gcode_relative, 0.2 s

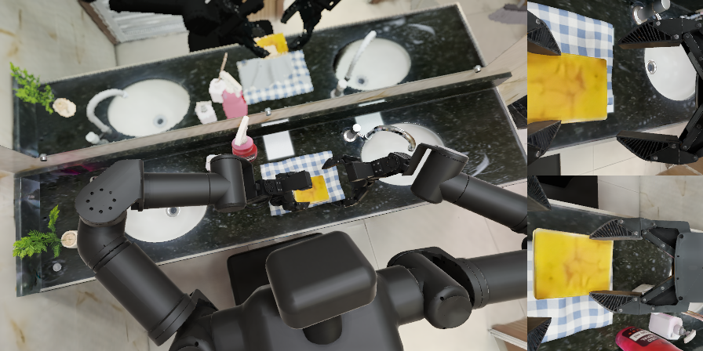R 283 -160 142, 2 64 -77, 100 0 2, 108. L 280 -96 125, -1 -64 -77, -100 0 1, 76. Camera 155 65 1029, 22 -5 -97, -21 -98 0

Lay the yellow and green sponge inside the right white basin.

T1 G91 G1 X-0.1 Y10.7 Z-13.5 A0.0 B0.0 C0.0 S104.0
T2 G91 G1 X0.0 Y0.0 Z0.0 A0.0 B0.0 C0.0 S63.8
